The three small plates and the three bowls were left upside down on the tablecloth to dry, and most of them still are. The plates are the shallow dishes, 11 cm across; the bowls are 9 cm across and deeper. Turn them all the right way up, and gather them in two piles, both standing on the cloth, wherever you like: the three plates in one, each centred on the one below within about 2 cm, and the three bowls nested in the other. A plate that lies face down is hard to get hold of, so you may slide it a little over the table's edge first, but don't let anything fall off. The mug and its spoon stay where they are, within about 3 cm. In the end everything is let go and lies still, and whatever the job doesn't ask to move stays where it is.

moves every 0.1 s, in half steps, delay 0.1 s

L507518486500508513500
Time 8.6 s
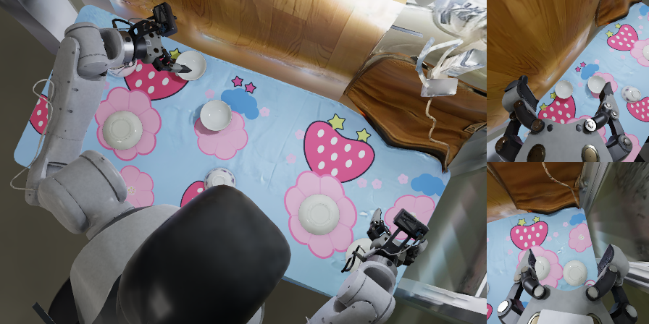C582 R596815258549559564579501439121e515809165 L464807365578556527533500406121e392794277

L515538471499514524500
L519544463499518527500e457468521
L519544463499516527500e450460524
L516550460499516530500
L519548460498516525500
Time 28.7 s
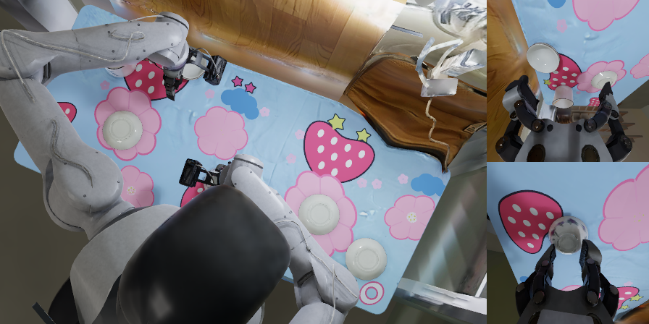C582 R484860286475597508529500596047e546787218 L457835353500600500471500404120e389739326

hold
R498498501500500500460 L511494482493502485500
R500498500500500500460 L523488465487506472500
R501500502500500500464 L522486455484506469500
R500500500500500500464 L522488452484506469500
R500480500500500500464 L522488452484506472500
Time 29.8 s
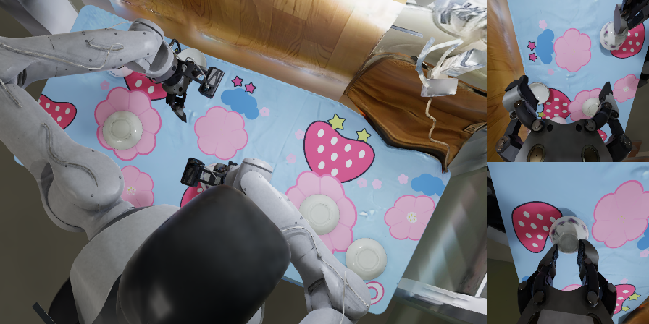C582 R484852287463592515532497595037e552786213 L471827335545586476461495408120e382732321

R519470497514506532490 L523490449484506475500
R523468499516508531490 L523490449485506473500
R526466499516508531490 L523490449485506473500
R527466495514506532490 L523490449484506475500
R530464498514508532490 L525490450482506473500
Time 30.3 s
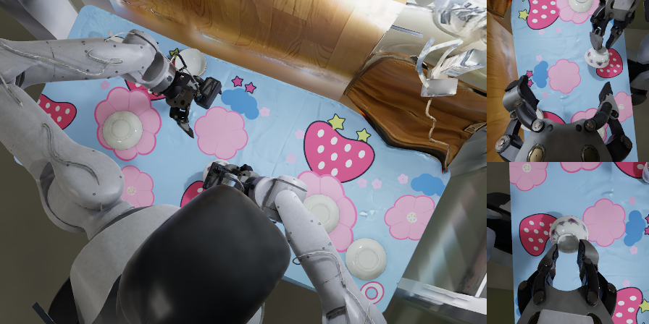C582 R488844287440574530538493592037e560787198 L479823322563568463454494411120e381732320

R533464498514508532490 L525492452484506472500
R533464498516508531490 L525492452484506472500
R534464500516508531490 L525492452483506470500
R534464500514508532490e517488467 L524494454483508470500
R535466501514508532490e515486474 L522496455481508471500
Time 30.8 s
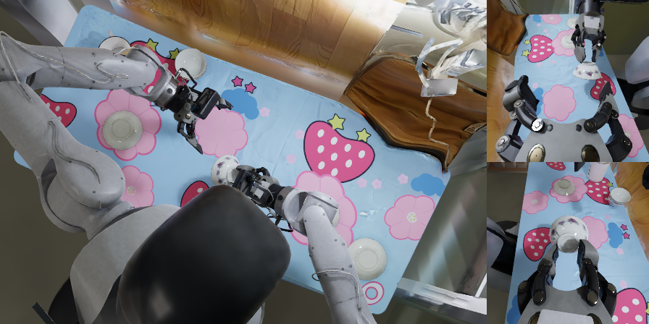C582 R495831288422544545546493588037e564787185 L487818309577538449446497416120e385739323

R537470500515508530490 L521496463482506473500
R534468500513508531490 L517498467485506476500
R530468501514506532490 L517500470486506475500
R527472504515506530490e502498496 L516500473485506473500e520560499
R517486501507506518490e507492502 L509504482490504485500e512544495
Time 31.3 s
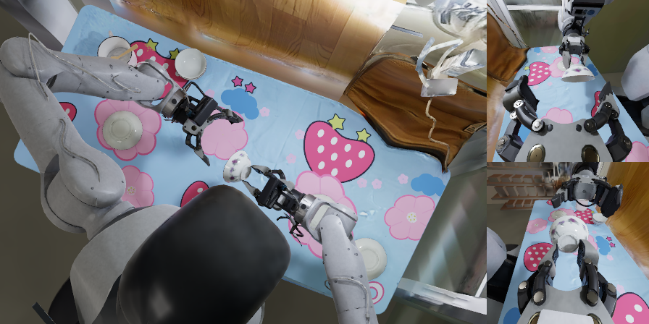C582 R503822288417513554553494584037e565787181 L493815301580510441441500419120e391749326

R514490501507504518490 L510504487491502489500
R513480502511504522490 L511500485492502488500
R510486502508504519490 L511502485492502488500
R507484505510504521490 L504504492496502495500
R507486505510504521490e497502515 L499506496
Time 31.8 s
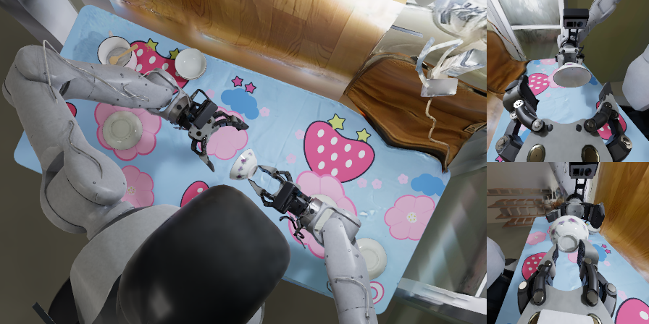C582 R506819288418497556557496582037e564787181 L496815299580500440440501420120e394756325

R504490505508504519490e500500518 L497506497
R503492503506502513490 L497504497
R501490507509502516490 L497504497
R499488508511504522490 L499504498
R495494507507502518490
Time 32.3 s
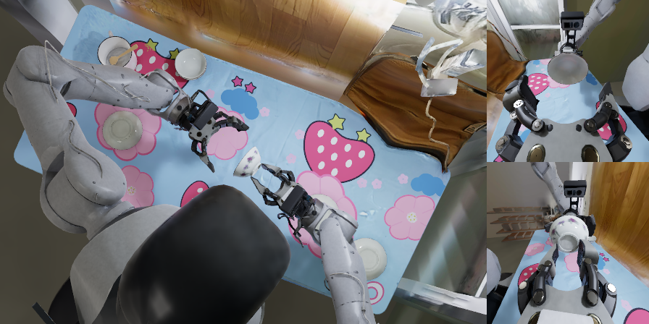C582 R507816289421479558560499580037e562789184 L496815298580500440440501420120e394757325

R494498502504500507490
R497496503
hold
hold
L513500491
L525500484
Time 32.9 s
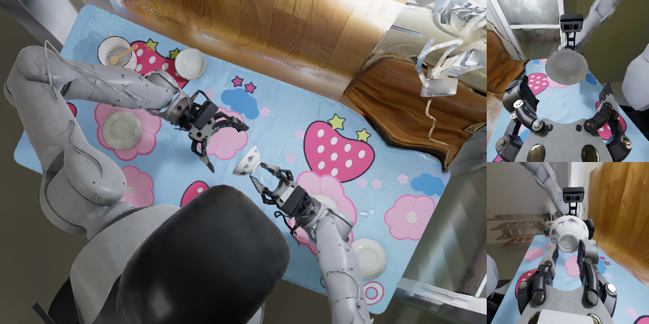C582 R507816290423474558560500580037e560790186 L496816298580500440440501420120e394757325

L533494480
L531492484
L525492489
L521492490
L518492493
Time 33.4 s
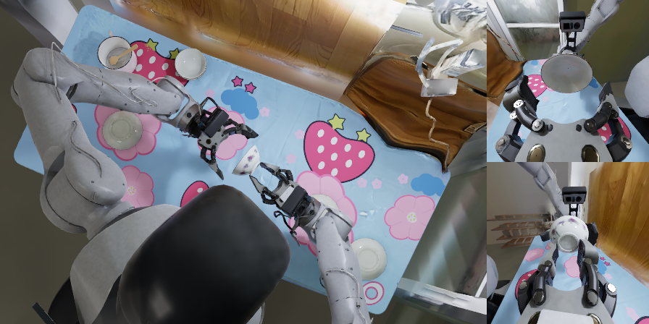C582 R507815290423474558560500580037e560790186 L502817294580501440440500420120e397760325

L515492493
L513494494
L513494494
L515492496
L515492496
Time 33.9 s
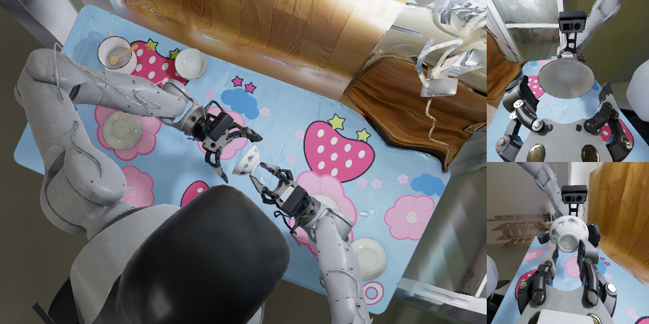C582 R507815290423474558560500580037e560790186 L505817292580501439439500420120e398761325

L509494498
L506494500
L504494502
L504494502
L504494502
L504494502
L501496502
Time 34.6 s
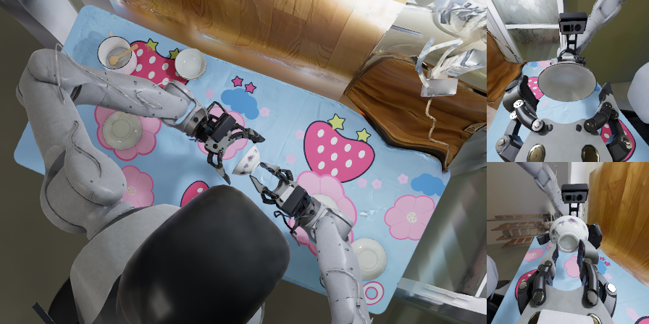C582 R507815290423474558560500580037e560790186 L506816291580500440440500420120e398761325

hold
hold
hold
L500498500500500500460
L500500500500500500460
L500500500500500500472
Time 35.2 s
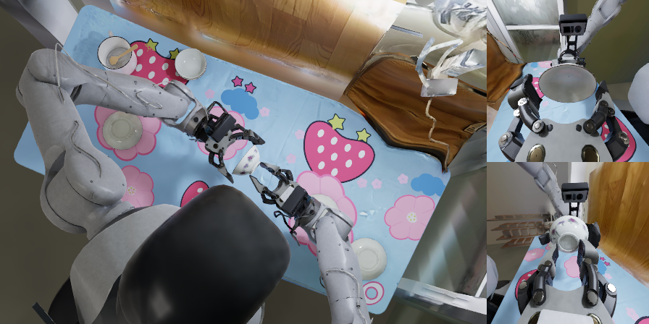C582 R507815290423474558560500580037e560790186 L506816291580500440440501420103e398761325

L501500502500500500482
L501502502500500500482
L500502500500500500482
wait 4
R499500498500500500524
R499500498500500500524
R500502500500500500520
R503504500500502500505
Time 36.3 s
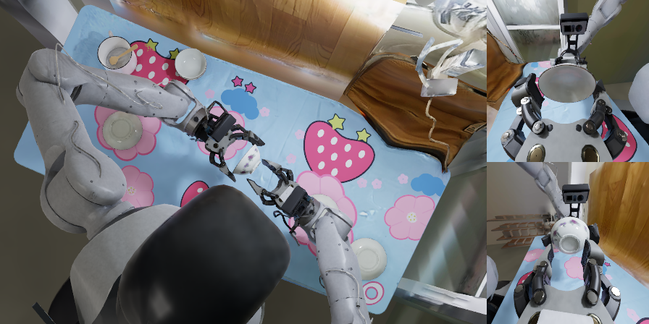C582 R507815290423473558560500580059e560790186 L506816292580500440440501420099e398761326

R503504500
hold
hold
R527500482 L495502507504496515490
R550500463 L489504515510490528490
R540504474 L490496513507494518490
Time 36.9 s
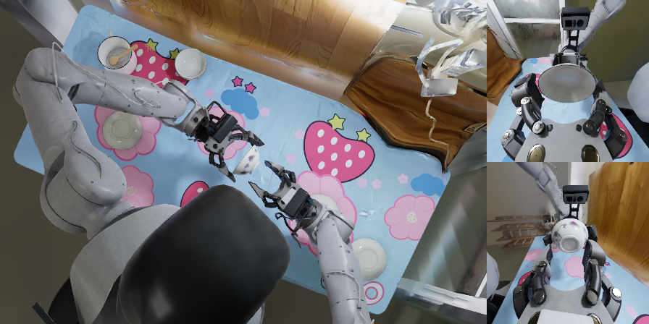C582 R509815288423473558560500580059e561790184 L505817292581508442442498419099e397759326

R522506486488500486500 L488498520506494516490
R517508489481498474500 L483508535509490526490
R535504483481498469500e547446466 L475508548512490529490
R546508480480500467500e545442470 L473508549510492528490
R552516477480500467500 L473510552511492525490
